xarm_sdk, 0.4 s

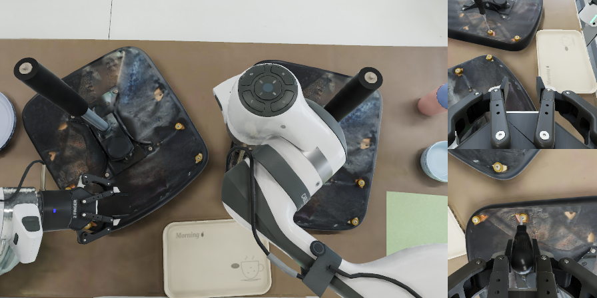R 568 -40 216, -1 0 -100, 96 -27 -1, 26. L 422 224 231, 5 -73 -68, -100 -7 0, 45. Camera 450 15 874, 15 -1 -99, 1 -100 1
right.set_servo_cartesian([567.6, -39.6, 215.8, -179.4, 0.3, 74.3])
right.set_gripper_position(253)
left.set_servo_cartesian([421.5, 223.9, 230.9, 180.0, -46.8, -86.2])
left.set_gripper_position(437)

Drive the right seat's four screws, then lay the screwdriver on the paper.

right.set_servo_cartesian([567.9, -40.6, 237.1, -179.5, 0.4, 74.1])
right.set_gripper_position(0)
left.set_servo_cartesian([421.6, 223.9, 230.9, 180.0, -46.8, -86.2])
left.set_gripper_position(433)
